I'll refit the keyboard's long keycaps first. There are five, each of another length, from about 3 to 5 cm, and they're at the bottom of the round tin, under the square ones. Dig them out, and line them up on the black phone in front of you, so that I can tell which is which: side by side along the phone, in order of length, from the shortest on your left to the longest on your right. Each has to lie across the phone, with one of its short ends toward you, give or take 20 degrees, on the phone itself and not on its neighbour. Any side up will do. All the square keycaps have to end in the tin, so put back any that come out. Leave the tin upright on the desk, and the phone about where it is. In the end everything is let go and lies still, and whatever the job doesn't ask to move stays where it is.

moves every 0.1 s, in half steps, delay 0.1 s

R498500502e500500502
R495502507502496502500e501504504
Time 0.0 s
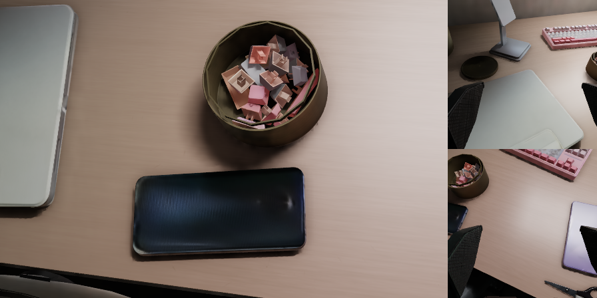C567 R519632287481560577597503522083e508623221 L385631312551525582585497448082e388640246

R490502514503494504500e502508510
R486504521507490505500e505512515
R483506528507486507500e506514521
R476508535510482508500e507518527
R469508542510478510500e508518533
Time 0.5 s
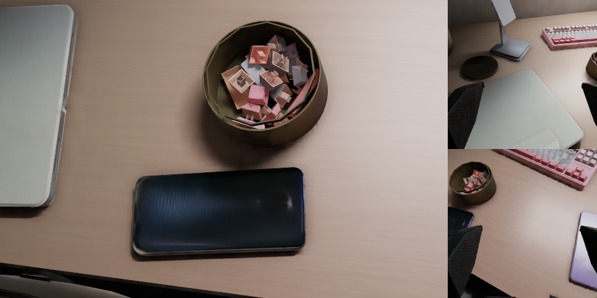C567 R516633291473556578596506529083e509626224 L385631312551525582585497448082e388640246

R462508548510474510500e509520539
R454508551510470510500e510520545
R445508555512466508500e509520551
R437508556512462508500e508520555
R429508556511458506500e507518560
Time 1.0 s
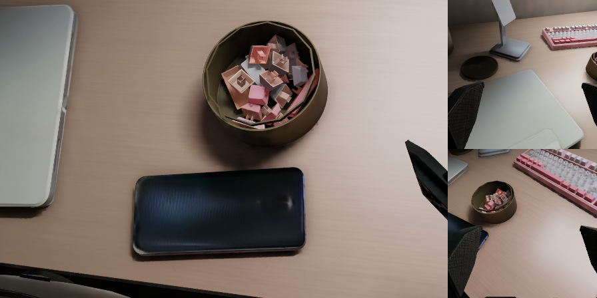C567 R506634303452545575587510549083e511630234 L385631312551525582585497448082e388640246

R421506555511454504500e506516564
R412506553513452502500e504512568
R405504550512450498500e501508573
R400506545511446494500e499502575
R395506537512444488500e498496578
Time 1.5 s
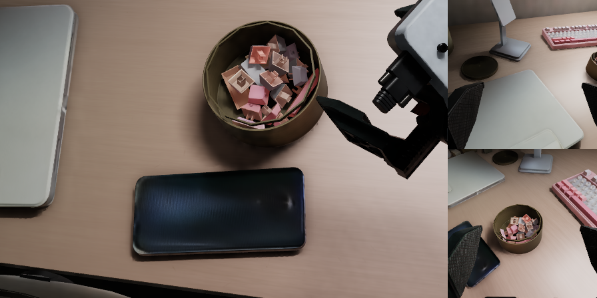C567 R489634315428537559565506576083e512633249 L385631312551525582585497448082e388640246

R395510527511442484500e496492576
R396512519513442479500e494486576
R399514512512442475500e492480577
R405518505513442471500e489474575
R414524499514442465500e487470574
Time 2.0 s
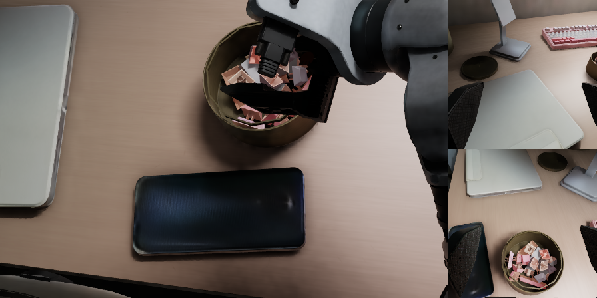C567 R465636322415546525523491597083e510629268 L385631312551525582585497448082e388640246

R426530493513442461500e484466570
R439532491515444459500e484462566
R454536492516448456500e482458560
R468536494516450452500e481454554
R483536495517452450500e481452550
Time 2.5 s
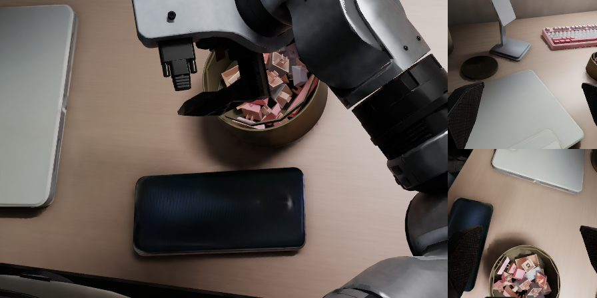C567 R452644320429571498479481596083e507621282 L385631312551525582585497448082e388640246

R498536500517456450500e480452544
R511532504517460450500e481452538
R520526511518464452500e480452534
R527520515516468452500e481452530
R534514520516472454500e480454526
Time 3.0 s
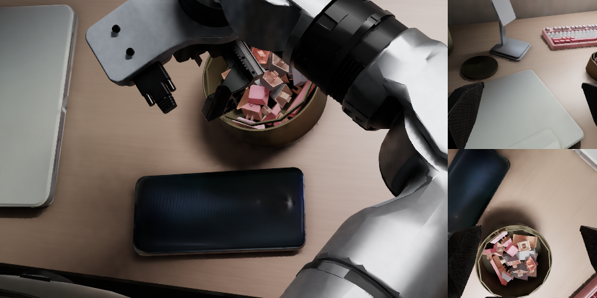C567 R455652321462592491446486583083e503611290 L385631312551525582585497448082e388640246

R537506524514474457500e482456522
R539500523515478461500e485460517
R537496526514482465500e486464515
R533492524513486471500e490468510
R529488523512488475500e489472508
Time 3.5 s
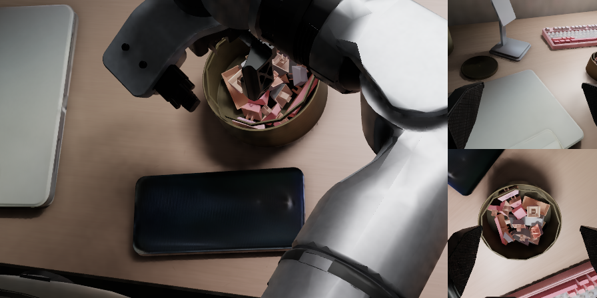C567 R464654325491600495432498573083e500604294 L385631312551525582585497448082e388640246

R520486519509490482500e491478506
R511486516508494488500e493484505
R503486514507496495500e494488503
R496484511506496499500
R494484511506498501500
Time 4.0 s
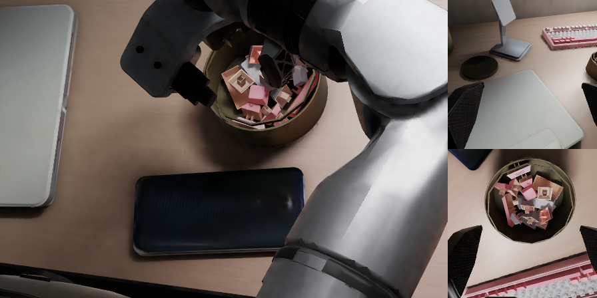C567 R467654326500600497429502571083e499602295 L385631312551525582585497448082e388640246

R494484511506498501500
R494484511506498501500
R496488509
R497492505
R496494503
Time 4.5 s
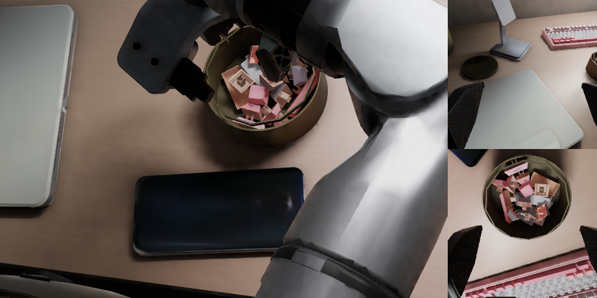C567 R467653327500600499429501570083e499601295 L385631312551525582585497448082e388640246

R498496502
hold
hold
hold
R496510501500504502460
R492522501501506504460
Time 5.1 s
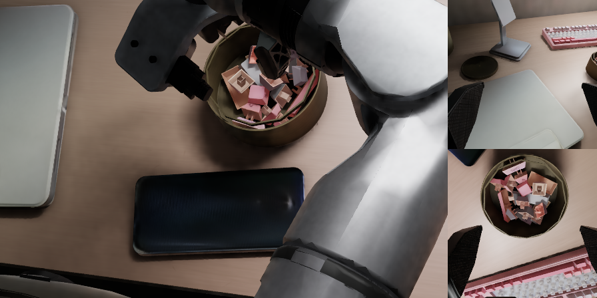C567 R466652327500600500429500570069e499601295 L385631312551525582585497448082e388640246

R492526501501506504460
R492528499500506502467e494500503
R494528499500506502480e494496503
R495530495498508502493
R493530495498506502500
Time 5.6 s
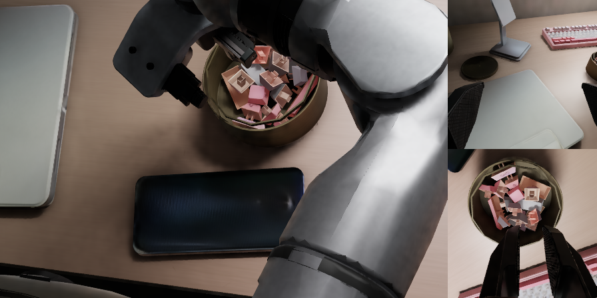C567 R464657328497600502431497573017e498602295 L385631312551525582585497448082e388640246

R495522497
R497520496498504500500
R500520498498506500500
R497524496498506502500
R499522496
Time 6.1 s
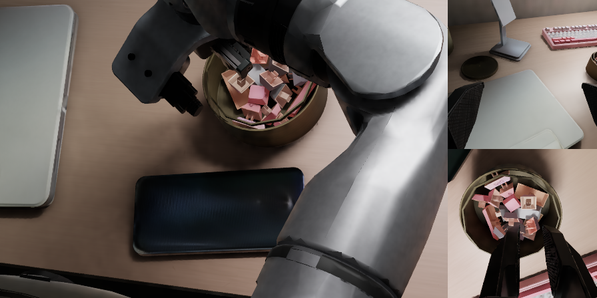C567 R463660328495600502434495575017e497603295 L385631312551525582585497448082e388640246

R499520496
R500518498500504500500
R500518498
R502516498
R501516496
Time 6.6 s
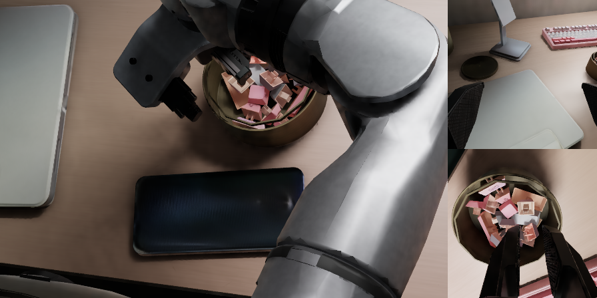C567 R462663328494600503435494576017e497605295 L385631312551525582585497448082e388640246

R503518495
R501518496
R501518496
R501518496
R503518495
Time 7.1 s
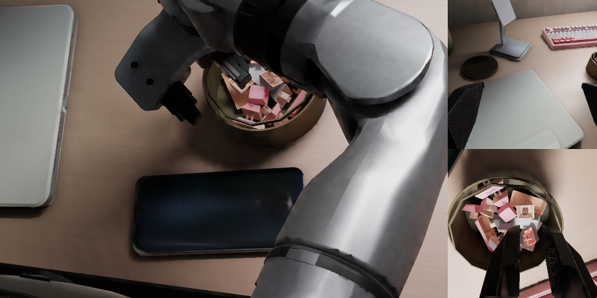C567 R462665329494600503436494576017e496606295 L385631312551525582585497448082e388640246

R503518495
R501518496
R501516496
R503512495
R503508495
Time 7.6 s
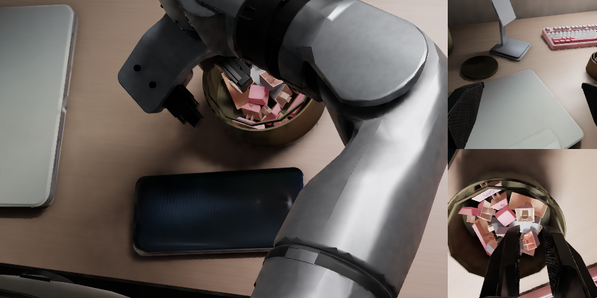C567 R462667329494600503436494577017e495607295 L385631312551525582585497448082e388640246

R503508493
R503508493
R503508493
R501506496
R500504498
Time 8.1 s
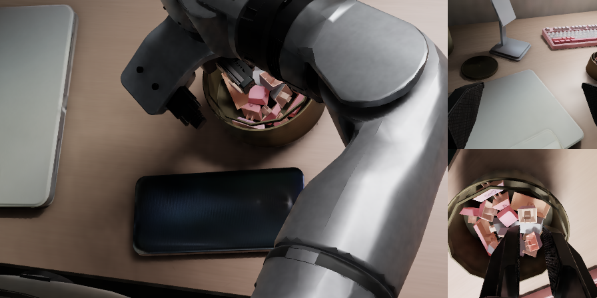C567 R462667328495600503436494577017e495607295 L385631312551525582585497448082e388640246

hold
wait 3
R500504500
R502508500
R502514500
R500516502
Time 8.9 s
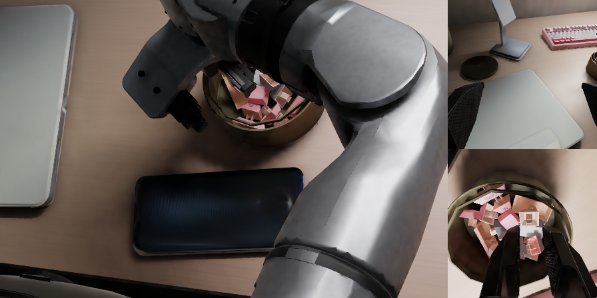C567 R462669328495600502436495577017e495608295 L385631312551525582585497448082e388640246

R500516502
R500514502
R500508502
hold
hold
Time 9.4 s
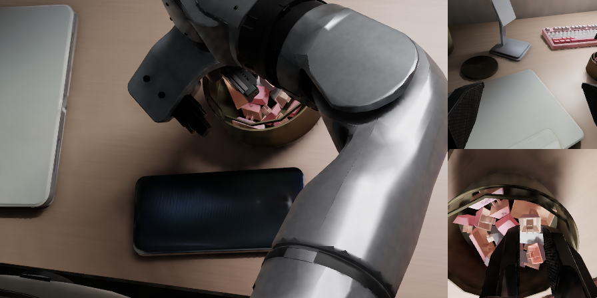C567 R462672328495600502436495577017e494609295 L385631312551525582585497448082e388640246

hold
R500500500500500500483
R500500500500500500483
hold
hold
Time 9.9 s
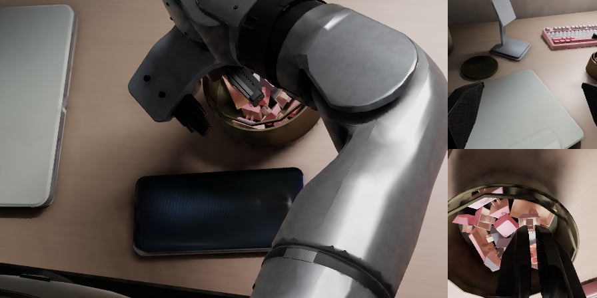C567 R462672328495600502436495577005e495609295 L385631312551525582585497448082e388640246

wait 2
R500488500502506502497
R500476500504514501497
R498478500504512501497
R498474500507522503497
R502470498509532504497
R504474491509536506497
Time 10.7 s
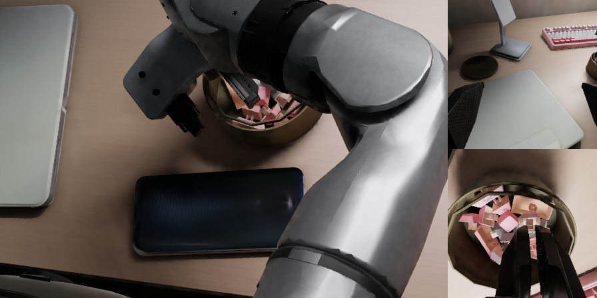C567 R463668328495600507446491584005e497608294 L385631312551525582585497448082e388640246

R506484487507532507497
R510492486507530507497
R506494491505520505497
R504494491505518503497
R504496491505518503497
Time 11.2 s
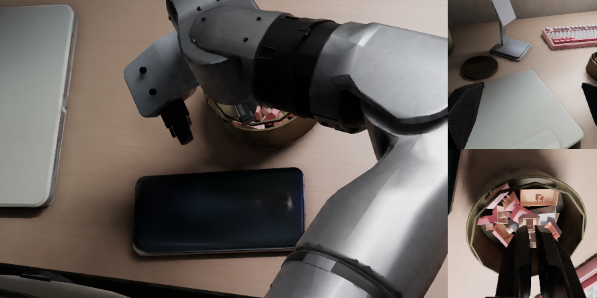C567 R465666325494599513463486592004e501609292 L385631312551525582585497448082e388640246

R508496490505520505497
R509496492505518505497
R505496493505516505497
R503498493505512503497
R505500495505510503497
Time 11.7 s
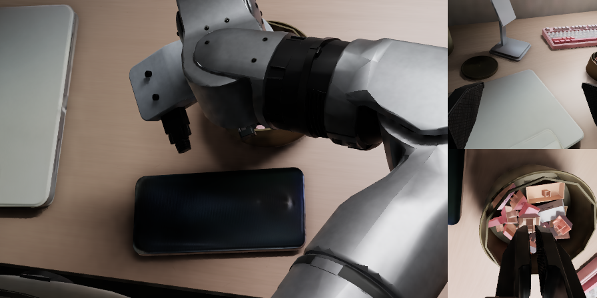C567 R466666323493598516474483595004e503610291 L385631312551525582585497448082e388640246

R506500497505510503497
R506502497503510504497
R504502497502508502497
R506502497502508502497
R504502499502506502497
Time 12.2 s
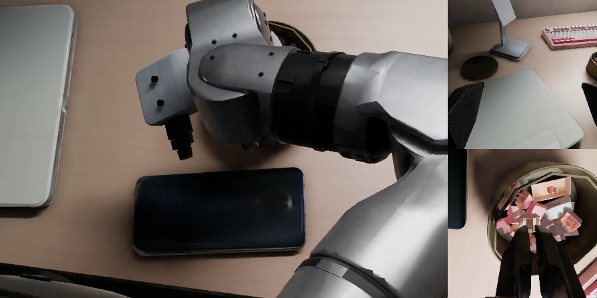C567 R468667322493598518480481596004e504612290 L385631312551525582585497448082e388640246

R500504500
R500506502
R500508502
R501506504
hold
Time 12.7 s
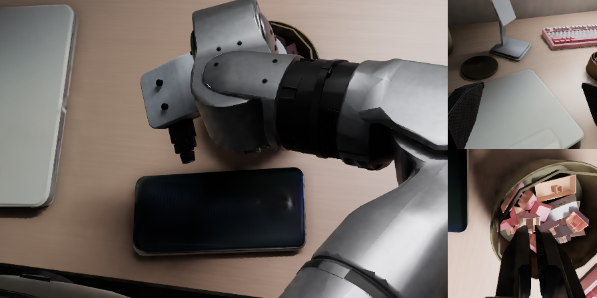C567 R468669322493598518482481597004e504613289 L385631312551525582585497448082e388640246

hold
hold
hold
hold
R498498500502500500514
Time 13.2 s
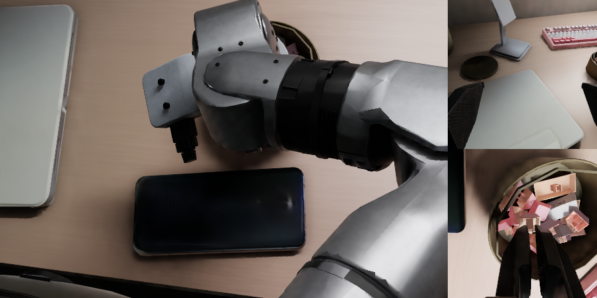C567 R468669322494598519483481597004e504613289 L385631312551525582585497448082e388640246

R498498500502500500509
R500498500500500500506
hold
hold
hold
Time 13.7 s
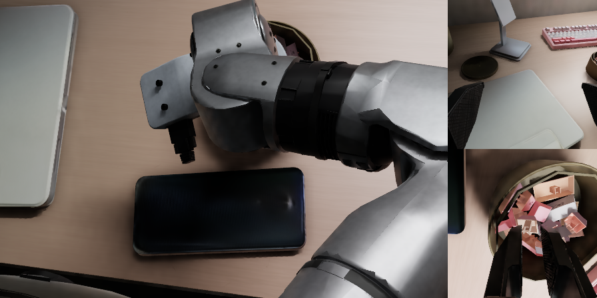C567 R468669322493598519482480596014e504613289 L385631312551525582585497448082e388640246

R502488498
R501476496
R499476496
R499476496498498502500
R500472498
R500466498496498503500
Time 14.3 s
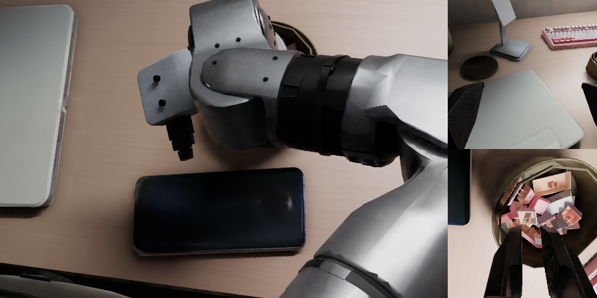C567 R469665321493598519482481596014e505611289 L385631312551525582585497448082e388640246

R498468498494498503500
R501472506489494506510
R501476514485490509510
R502478522482490511506
R502482520486492511500
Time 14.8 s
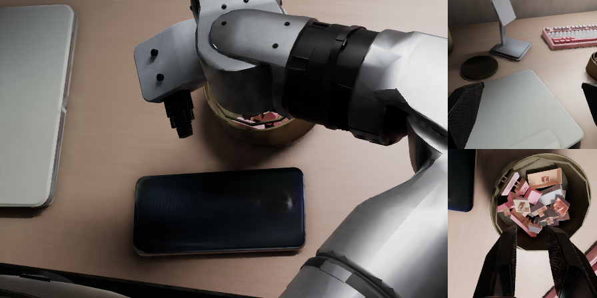C567 R469659323490599511479487597023e506606289 L385631312551525582585497448082e388640246

R501486516489494508500
R498490511493494507500
R498490511495496505500
R497492509495496505500
R498490511495496505500
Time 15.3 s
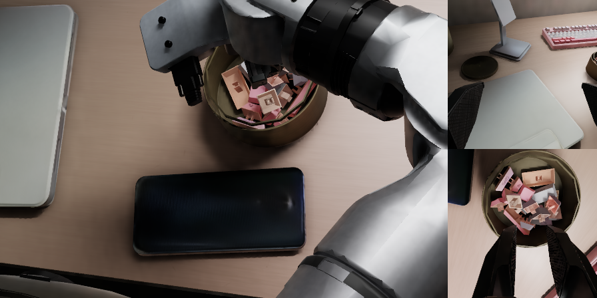C567 R470657326485599504476493597023e506605290 L385631312551525582585497448082e388640246

R498492511495496505500
R496490511495496505500
R496490511495498505500
R498490511495498505500
R498492511495496505500
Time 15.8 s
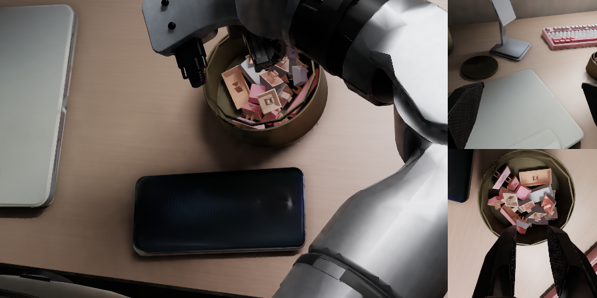C567 R470656328483598499474496596023e504604291 L385631312551525582585497448082e388640246

R497492509497496505500e495482507
R497492507e497484505
hold
hold
hold
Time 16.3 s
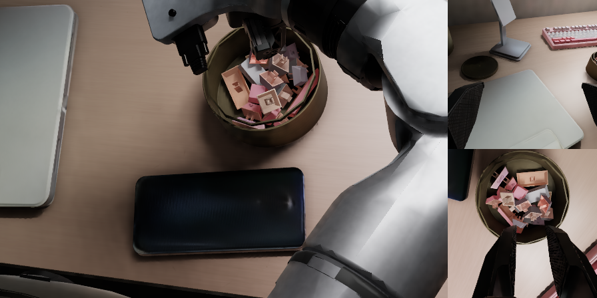C567 R470655329481598497472497596023e504603292 L385631312551525582585497448082e388640246

hold
hold
hold
hold
R490508500504502499492
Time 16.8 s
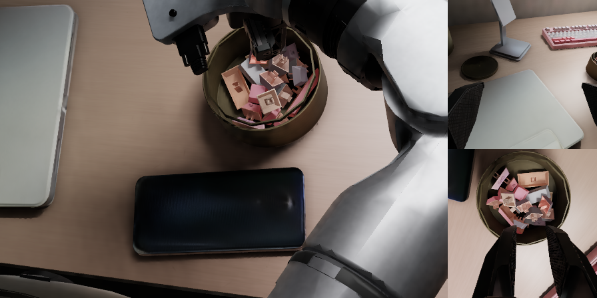C567 R470655329481598497472497596023e503603292 L385631312551525582585497448082e388640246

R484516499506502497492
R481520497505502495495
R481526495505502495500
R483528495505502495500
R481526495505502495500
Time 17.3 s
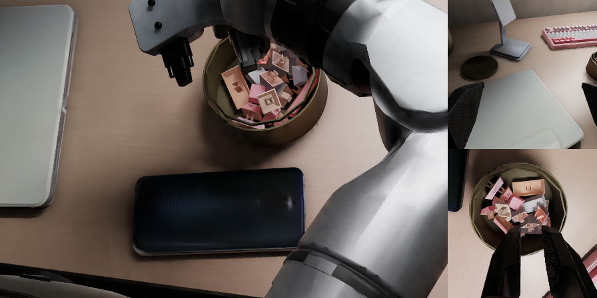C567 R466659328482598501473494596016e502604293 L385631312551525582585497448082e388640246

R483524497505502495500
R489518498506502497500
R493518497
R493518497
R494520499
